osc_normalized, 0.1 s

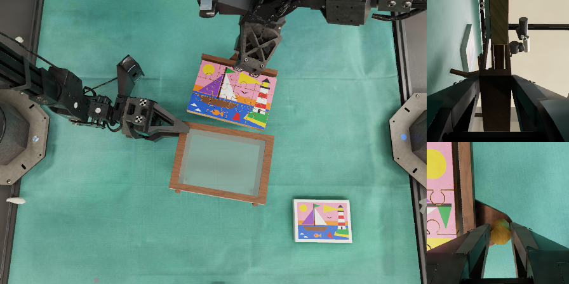R 164 -43 98, 4 29 -96, 97 -23 -3, 16. L 4 67 84, -18 -98 -1, 1 -1 100, 24. Camera -133 8 664, 19 1 -98, 1 -100 0

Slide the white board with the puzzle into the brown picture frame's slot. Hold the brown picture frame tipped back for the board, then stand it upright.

[-0.002, 0.001, -0.004, -0.005, -0.003, 0.004, 1.00, 0.000, 0.000, 0.000, 0.000, 0.000, 0.000, 1.00]
